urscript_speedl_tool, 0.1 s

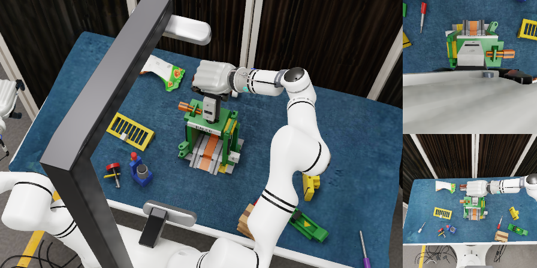R 32 1173 793, 4 100 -1, -93 4 35, 48, tips -14 69 142, -26 133 141, -27 81 80, -45 84 77, -63 89 72. L -507 1231 810, 24 88 40, 9 -43 90, 62, tips 12 64 143, 25 141 142, 30 85 81, 49 88 78, 67 93 74. Camera 1502, 0 87 50, 100 0 0

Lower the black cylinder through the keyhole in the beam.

speedl(in_tool([0.005, 0.000, 0.015, 0.00, 0.00, 0.00]), a=5) # right
rq_move(191) # right
set_thumb([0.000, 0.000, 0.000]) # right
set_index([0.000, 0.000, 0.000]) # right
set_middle([0.000, 0.000, 0.000]) # right
set_ring([0.000, 0.000, 0.000]) # right
set_little([0.000, 0.000, 0.000]) # right
speedl(in_tool([0.000, 0.000, 0.000, 0.00, 0.00, 0.00]), a=5) # left
rq_move(85) # left
set_thumb([0.000, 0.000, 0.000]) # left
set_index([0.000, 0.000, 0.000]) # left
set_middle([0.000, 0.000, 0.000]) # left
set_ring([0.000, 0.000, 0.000]) # left
set_little([0.000, 0.000, 0.000]) # left
